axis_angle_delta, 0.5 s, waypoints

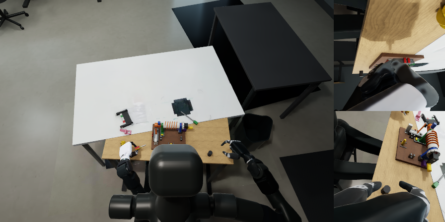R 312 -299 204, 12 73 -68, 95 12 29, 30, tips -22 104 164, -24 155 181, -27 98 112, -47 103 114, -64 103 107. L 368 216 69, 35 -70 -62, 92 38 10, 19, tips 47 112 157, 49 156 161, 42 111 103, 62 113 95, 77 117 89. Camera -90 27 1272, 52 -1 -85, -1 -100 0

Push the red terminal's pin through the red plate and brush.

right position: 6.4 17.2 5.9; rotation: -0.14 -0.17 0.98 36.5; gripper: 3.5; thumb: 0.0 0.1 0.0; index: 0.0 -0.1 0.0; middle: 0.0 0.0 0.0
left position: 0.7 -4.8 4.8; rotation: -0.27 -0.51 -0.81 34.4; gripper: 0.0
